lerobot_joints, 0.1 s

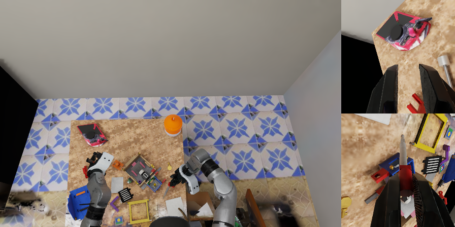R joints -87 -33 81 40 -79 -76 -32, 245 -18 108, -34 54 -77, -40 65 64, 10. L joints -24 51 -5 -11 7 59 -23, 364 310 139, 78 24 -58, -26 -72 -65, 18. Camera 73 13 1146, 44 -3 -90, -3 -100 2
{"right_j1.pos": -87.4, "right_j2.pos": -32.5, "right_j3.pos": 81.4, "right_j4.pos": 40.4, "right_j5.pos": -79.1, "right_j6.pos": -76.2, "right_j7.pos": -31.5, "right_grip.pos": 12, "left_j1.pos": -24.0, "left_j2.pos": 50.5, "left_j3.pos": -4.9, "left_j4.pos": -11.1, "left_j5.pos": 7.4, "left_j6.pos": 59.0, "left_j7.pos": -23.2, "left_grip.pos": 22}

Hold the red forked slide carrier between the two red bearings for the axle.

{"right_j1.pos": -87.4, "right_j2.pos": -32.5, "right_j3.pos": 81.4, "right_j4.pos": 40.4, "right_j5.pos": -79.1, "right_j6.pos": -76.2, "right_j7.pos": -31.5, "right_grip.pos": 0, "left_j1.pos": -26.0, "left_j2.pos": 48.1, "left_j3.pos": 4.5, "left_j4.pos": -2.9, "left_j5.pos": 1.6, "left_j6.pos": 66.5, "left_j7.pos": -26.8, "left_grip.pos": 23}
